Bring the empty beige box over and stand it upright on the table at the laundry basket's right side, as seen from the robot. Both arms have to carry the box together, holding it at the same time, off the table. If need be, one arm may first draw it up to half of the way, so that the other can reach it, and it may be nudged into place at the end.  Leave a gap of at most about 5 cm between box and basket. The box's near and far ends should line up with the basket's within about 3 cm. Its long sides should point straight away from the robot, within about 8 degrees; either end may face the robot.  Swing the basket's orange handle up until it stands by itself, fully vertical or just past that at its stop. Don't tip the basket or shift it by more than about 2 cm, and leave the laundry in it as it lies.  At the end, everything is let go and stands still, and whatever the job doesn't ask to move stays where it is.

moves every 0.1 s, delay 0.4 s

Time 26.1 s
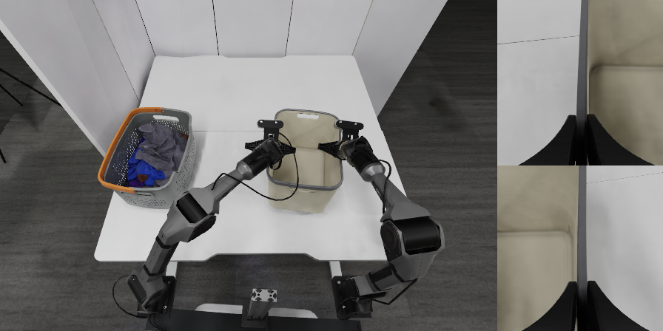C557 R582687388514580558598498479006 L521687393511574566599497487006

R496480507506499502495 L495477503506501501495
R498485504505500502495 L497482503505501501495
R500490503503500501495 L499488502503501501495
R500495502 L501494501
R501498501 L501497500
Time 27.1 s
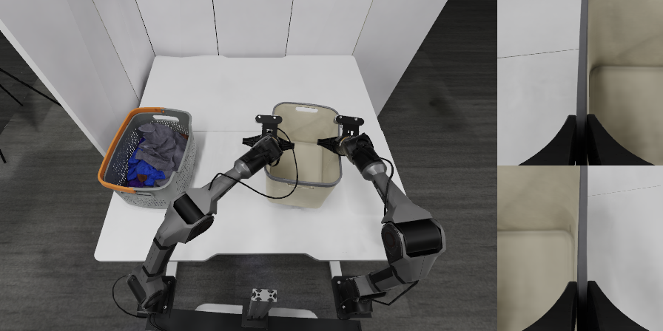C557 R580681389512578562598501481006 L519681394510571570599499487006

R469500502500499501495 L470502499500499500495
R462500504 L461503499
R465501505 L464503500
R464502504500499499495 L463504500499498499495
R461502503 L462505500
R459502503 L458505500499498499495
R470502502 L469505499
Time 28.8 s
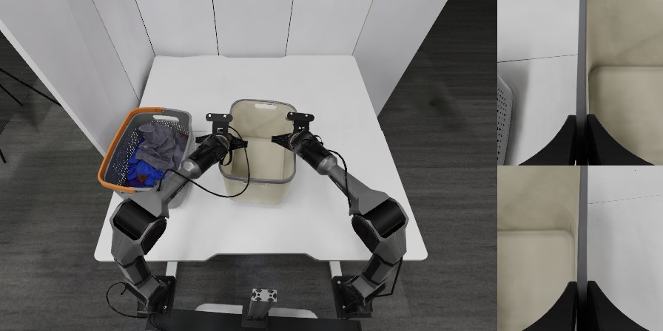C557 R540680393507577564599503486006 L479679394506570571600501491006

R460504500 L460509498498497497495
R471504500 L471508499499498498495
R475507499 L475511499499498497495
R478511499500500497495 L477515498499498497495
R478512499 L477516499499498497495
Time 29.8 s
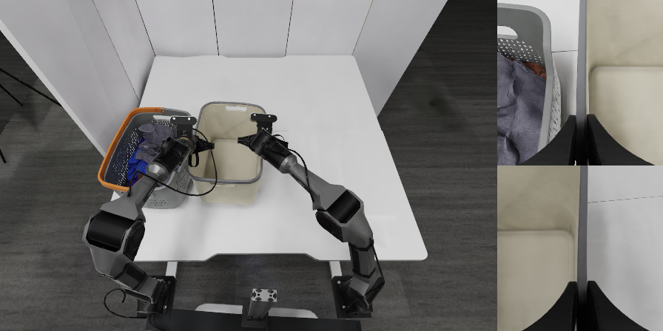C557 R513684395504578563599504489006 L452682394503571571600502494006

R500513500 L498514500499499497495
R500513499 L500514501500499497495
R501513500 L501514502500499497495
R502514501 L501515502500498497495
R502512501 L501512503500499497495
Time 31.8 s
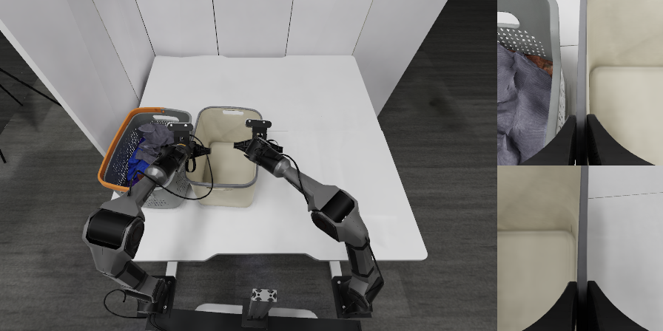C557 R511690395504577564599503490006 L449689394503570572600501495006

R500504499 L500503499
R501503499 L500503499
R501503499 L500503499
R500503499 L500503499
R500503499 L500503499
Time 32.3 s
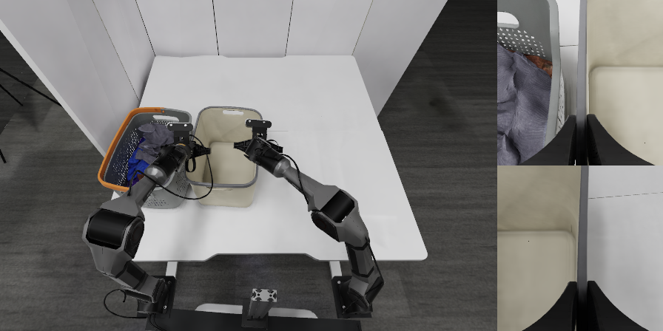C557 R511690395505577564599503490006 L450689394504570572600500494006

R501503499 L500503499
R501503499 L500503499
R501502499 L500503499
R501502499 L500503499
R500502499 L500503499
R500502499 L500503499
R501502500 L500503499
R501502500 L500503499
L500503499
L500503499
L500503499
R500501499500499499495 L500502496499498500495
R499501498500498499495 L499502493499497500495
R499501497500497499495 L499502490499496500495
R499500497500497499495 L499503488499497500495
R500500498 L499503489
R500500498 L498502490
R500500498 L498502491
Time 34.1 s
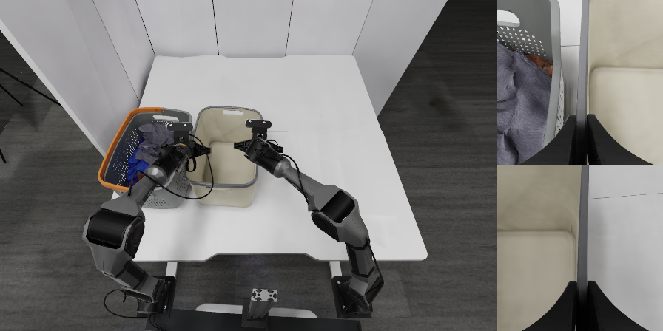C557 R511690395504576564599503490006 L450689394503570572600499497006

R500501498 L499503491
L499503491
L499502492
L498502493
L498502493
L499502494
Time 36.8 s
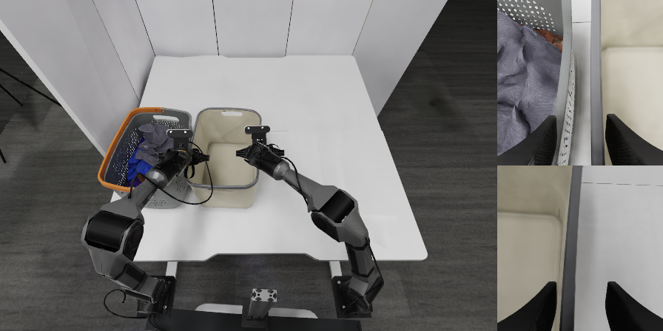C557 R513695392509579561600493495038 L447694389498574567600504498037

L501498500
R500502499
R501502499
R501502499
R501502500
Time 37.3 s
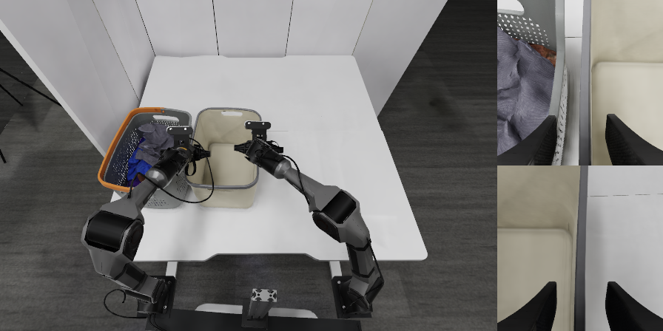C557 R511691394504577564600500493038 L449691391501571570600500498037

R501502500
hold
R501502500
hold
R501485499500500500522 L499484499500500500522
R501469499500500500522 L499468499500499500522
R507459494502497500517 L490459498500500501511
R512457488504493499508 L481460497
R520466481506490499511 L470472496
R525474476507489499508 L463483495498501501500
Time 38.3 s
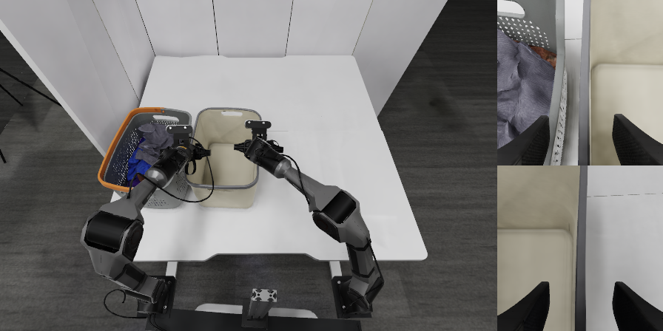C557 R511689394504577564600501492054 L449688391501571571600500499053

R525481476508489500500 L463489495
R526485476508489500507 L462493495498502501500
R528488475508490500507 L461495496499503500500
R528490476508490499500 L461496496499503500500
R528492475507492499508 L461498497
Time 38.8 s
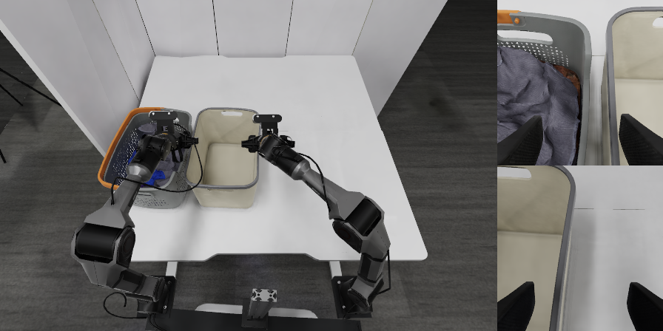C557 R518674387498574567600501501072 L439673391501570571600500499059

R529494474506493499508 L461499497
R528495474505494499500 L462500497499502501500
R526496476504495499507 L461504497499503501500
R524497478503496499507 L460507498498503500500
R521499481503496499500 L461510498497503499500
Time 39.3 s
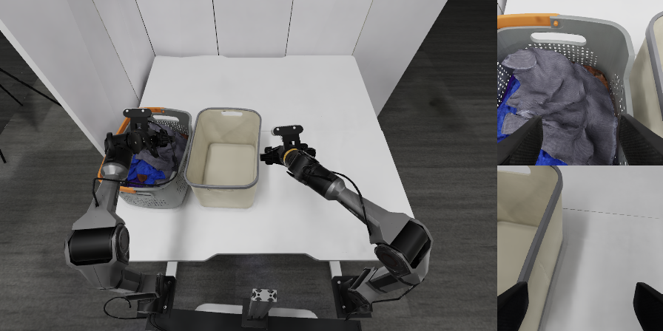C557 R530670375490569572599501512084 L422670390502570571600500497059

R516500485502497500508 L461511498497502499500
R511500488502498500507 L461512498498502499500
R508501490 L463512498498502499500
R504501494 L462513499498502499500
R501501497 L464514499498502499500
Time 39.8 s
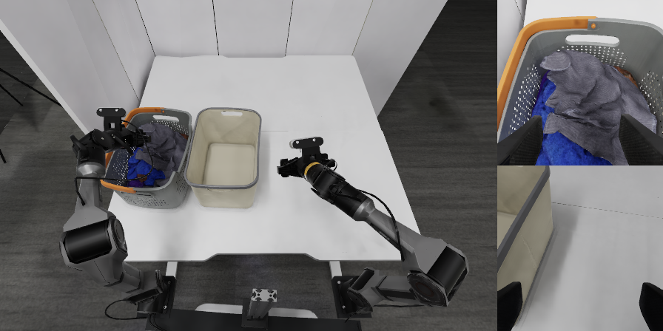C557 R541669365488566574599500516094 L404669390503569572600501496059

L468514499498502499500
L476513499498502499500
L481512499498502498500
L485512499498502498500
L487512500498501498500
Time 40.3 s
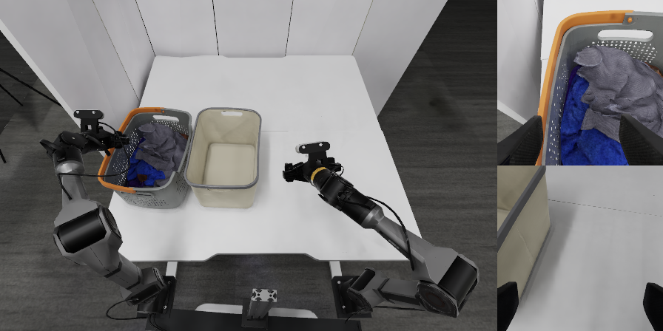C557 R544669362487566574599500517098 L387671389503569572600501495059

L489511500498501498500
L491511500
L492510500
L492510500
L492510500
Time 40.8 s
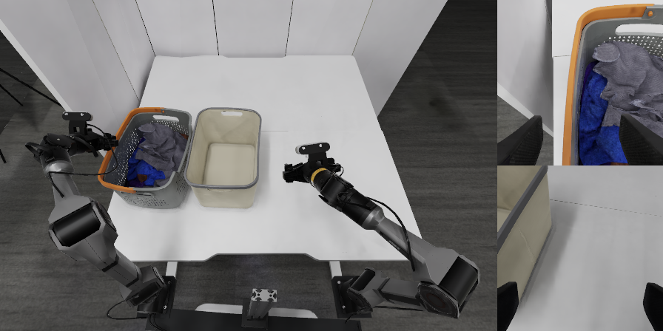C557 R543669362486565575598500517098 L379673389503570572600502494059

L494510500
L497510500
L500509500
L501508500
L501508500
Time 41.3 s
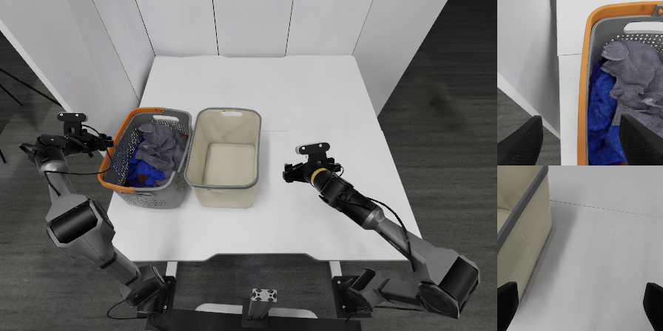C557 R543669362486565575598500518098 L375674389503570572600502494059

L501508500
L500507500
L500505500
L500502500
hold
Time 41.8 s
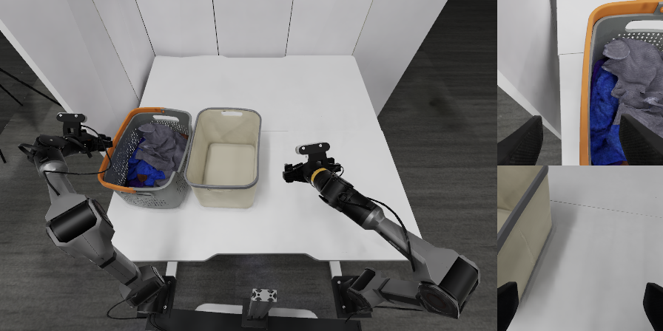C557 R543669362486565575598500518098 L375674389504570571600501494059

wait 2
L501512507496501500495
L501522513492501501495
L501521511492500501500
L503523509490500501495
L503521508489500501495
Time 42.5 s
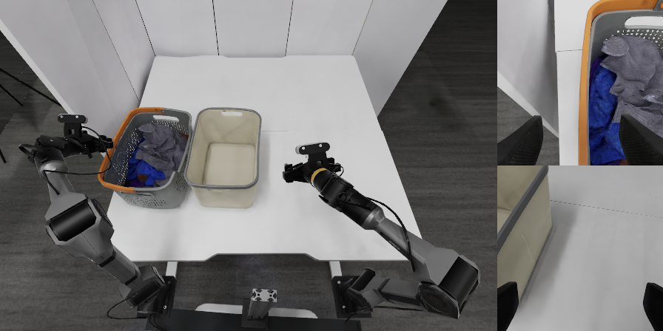C557 R543669362486565575598500518098 L374676389505571570600500493058

L502520507489501501500
L502518505490501501494
L502515504493500501495
L502512503495500501500
L501510503496500501500
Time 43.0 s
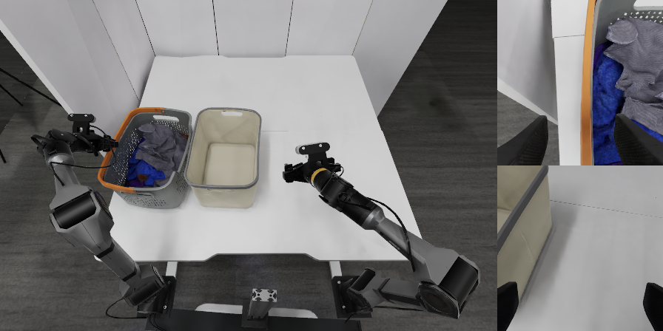C557 R543669362486565575598500518098 L374685394505579562600500492051

L501509503496500501500
L501506502
L502507502498500501495
L502507502498500501495
L501506502
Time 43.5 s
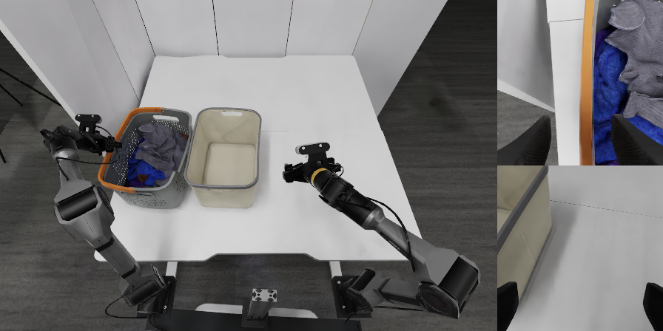C557 R543669362486565575598500518098 L375690395505583555600499491046

L501504502499500501492
L500502501500499501495
L500500501500499501492
L500500501500499501492
L500500501500499501492
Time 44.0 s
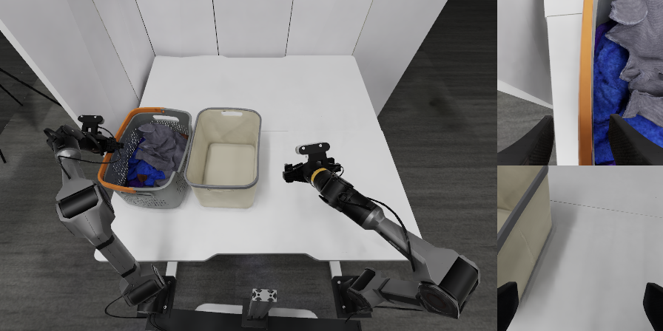C557 R543669362486565575598500518098 L375693396506585553600499491040

L500500501500500501492
L500500501500500501492
L500500500500500501492
L500500500500500501492
L500500500500500500492
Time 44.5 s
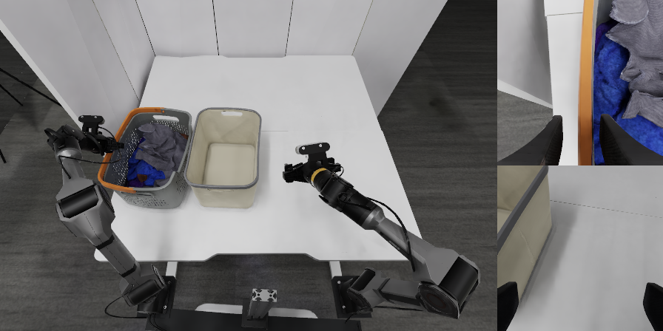C557 R543669362486565575598500518098 L375693396506585553600499491026

L500500500500500500493
L500499499500500500495
L499499499500500500495
L499500499500499500495
L499499499500500500495
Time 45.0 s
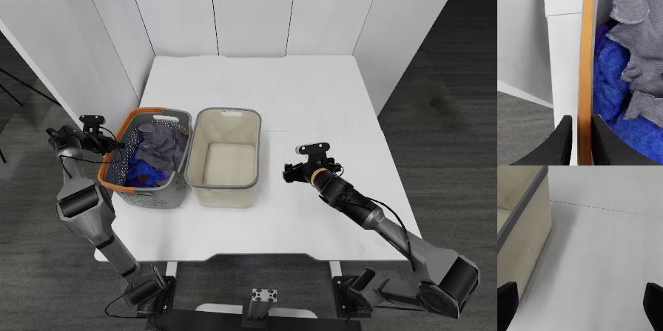C557 R543669362486565575598500518098 L375693396505585553600500491012

L499499500500500500506
hold
hold
hold
L501490500501500508500
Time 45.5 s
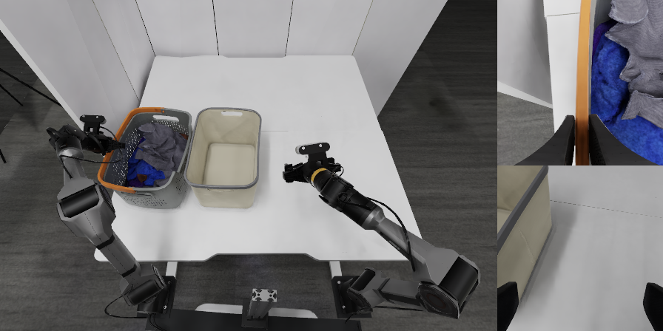C557 R543669362486565575598500518098 L376693396505585553600500491009

L501482500501499516500
L502474499502499522500
L503470500503499524500
L505471499503500525500
L506472499503500525500
L509472499503500525500
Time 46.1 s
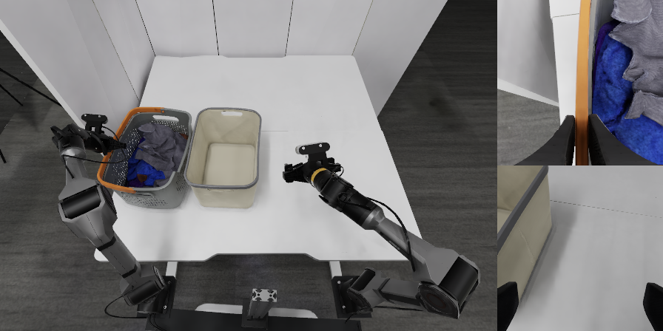C557 R543669362486565575598500518098 L376691396497585553599509491009

L510473500503500525500
L513474499502500524500
L514475499502500524500
L514479499502500522500
L514482499502500520500
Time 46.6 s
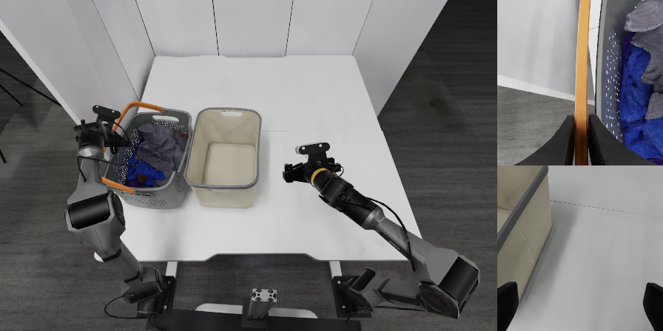C557 R543669362486565575598500518098 L378680396468577556590543492009

L509491499501500507540
L504499500500500495540
L501505500499500485527
L500508500498500479508
L501511500497501477500
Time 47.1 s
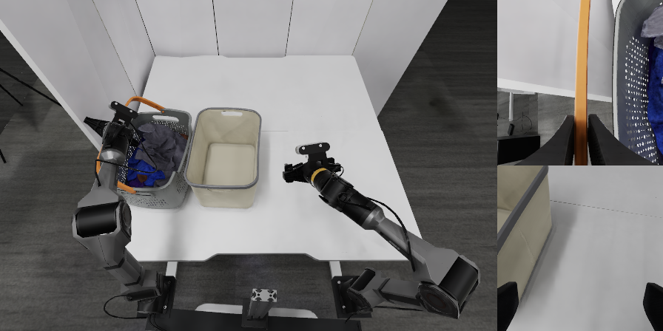C557 R543669362486565575598500518098 L383671395447562558573568493016

L503514500497501475500
L505513500497502475500
L506512500497502475500
L507510500497502475500
L508508501497502475500
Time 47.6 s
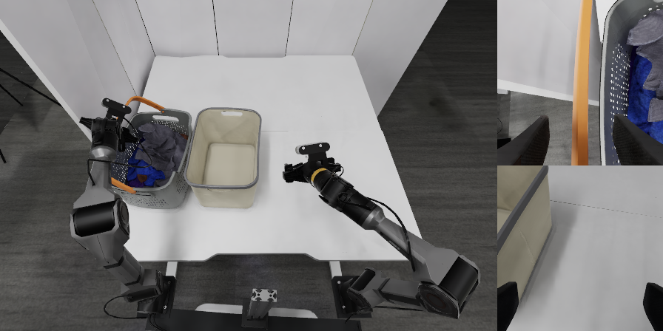C557 R543669362486565575598500518098 L384671395461572558586551494049

L509507501497502475500
L510506500497503475500
L517498499498503482500
L524489499500503490500
L533480498504502496500
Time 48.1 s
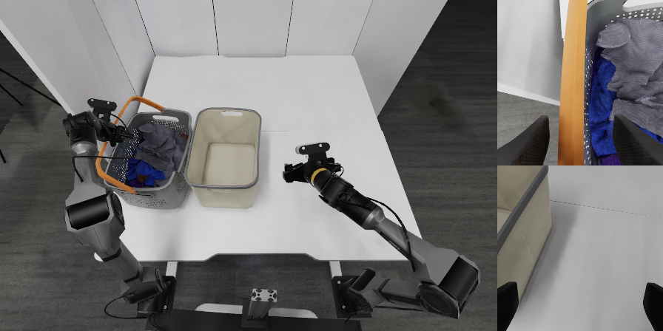C557 R543669362486565575598500518098 L385674395488583555598519493049

L543473498508502498500
L550475498509502498500
L549483499509502497500
L542491500507502497500
L529498501504502497500
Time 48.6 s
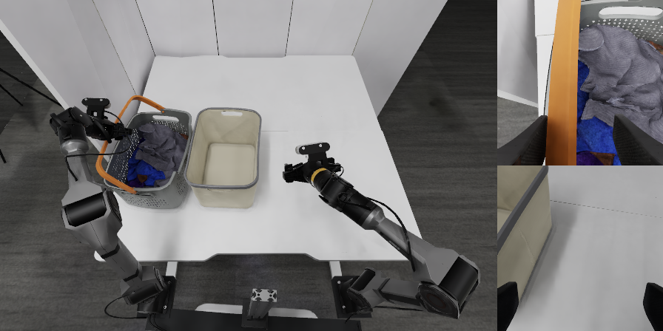C557 R543669362486565575598500518098 L390671394502583555600502493049

L524500501502501497500
L522500500502501498500
L522500500502501498500
L519500500
L515500500502501500500
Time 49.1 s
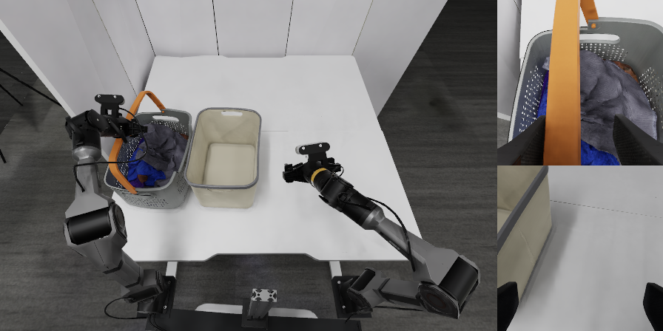C557 R543669362486565575598500518098 L405664393504577564600502492049

L511500500
L510500500
L510499500
L512500500
L511500500
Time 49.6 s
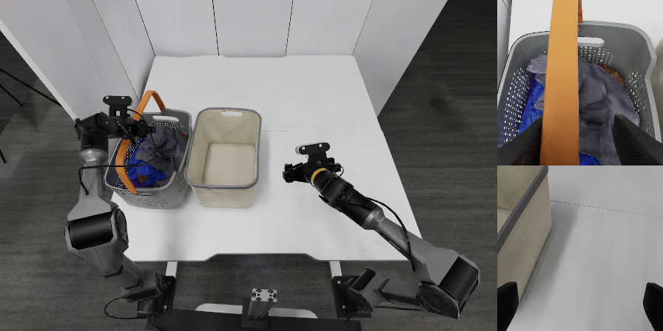C557 R543669362486565575598500518098 L412664393506575566600500492049

L508500500
L505499500
L503499500
L503499500
L503499500
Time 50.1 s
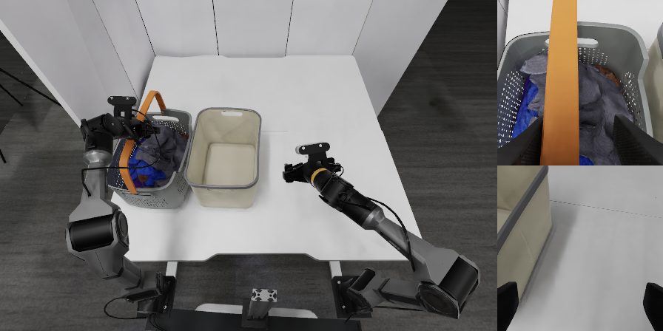C557 R543669362486565575598500518098 L415664393506575566600500492049

L503499500
L502500500
hold
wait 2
L497489495502500500524
L494478491504500500524
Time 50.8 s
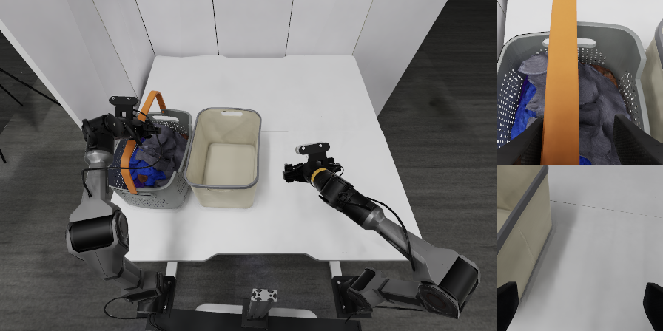C557 R543669362486565575598500518098 L416664392506575566600500492049

L491468477508500499520
L489462466511500498510
L491467462510501498513
L494477466507501498510
L497487472504501499505
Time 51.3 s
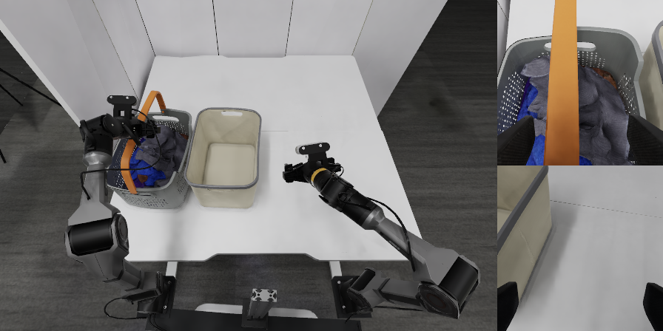C557 R543669362486565575598500518098 L415660391505573568600501491074

L498492477502501498500
L498496483
L499497486501501498509
L499498487500501499509
L500498488500500499505
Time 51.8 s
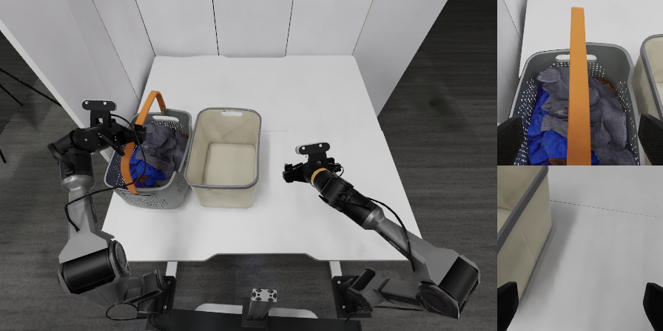C557 R543669362486565575598500518098 L412648377506563577600501491090

L500498490
L499499490
L499499490
L500499490
L500500493
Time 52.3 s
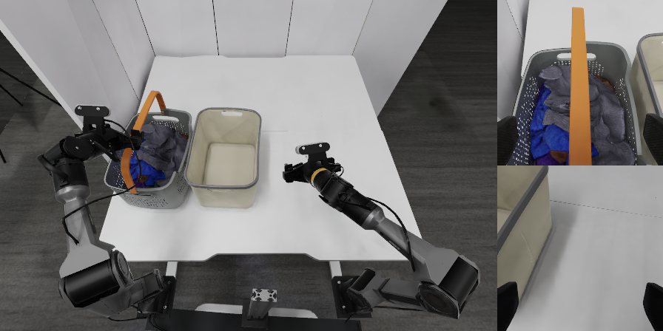C557 R543669362486565575598500518098 L411645372506562578600501491098

L500501496
L500502498
L500502498
L500502499
L500502499
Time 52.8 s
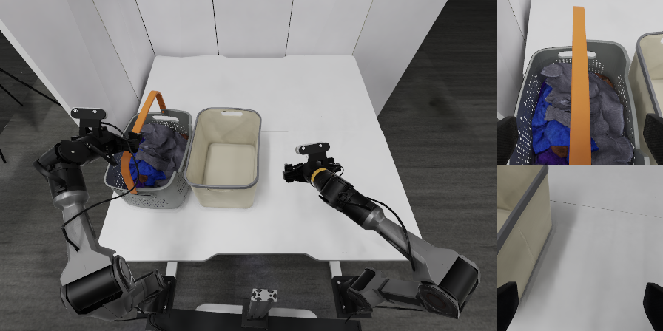C557 R543669362486565575598500518098 L411644369506562579600501492099

hold
hold
hold
hold
hold
hold
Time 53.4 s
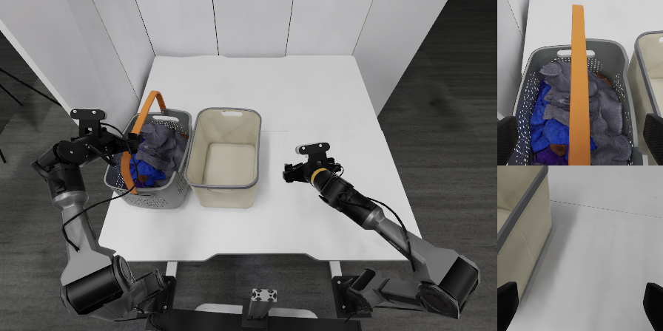C557 R543669362486565575598500518098 L411644368507562578600500491099

hold
hold
hold
hold
hold
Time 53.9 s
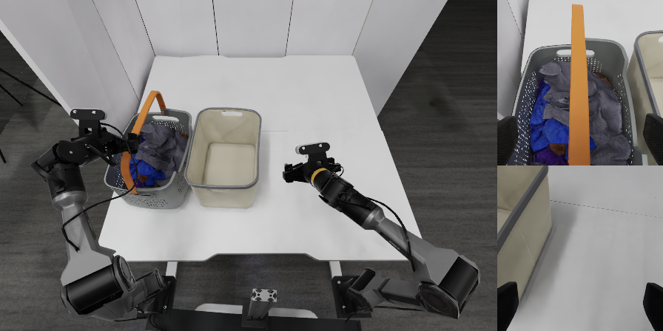C557 R543669362486565575598500518098 L411644368507562578600500491099

hold
hold
hold
hold
hold
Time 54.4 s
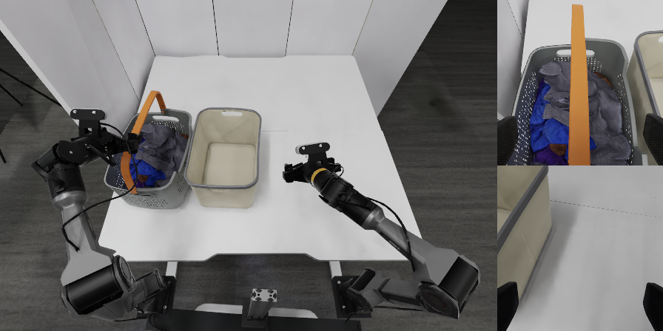C557 R543669362486565575598500518098 L411644368507562578600500491099

done
